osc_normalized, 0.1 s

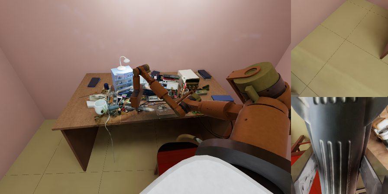R 657 -466 93, 0 -1 -100, 64 -77 1, 30. L 685 438 27, 79 -3 -61, -3 -100 1, 84. Base. Head -40 38. Camera 58 -36 751, 61 -51 -61, -64 -77 0

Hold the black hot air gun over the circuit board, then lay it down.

[-0.009, -0.035, 0.026, 0.000, -0.002, -0.113, 0.41, 0.000, 0.000, 0.000, 0.000, 0.000, 0.000, -1.00, 0.000, 0.000, 0.000, 0.000, 0.000]
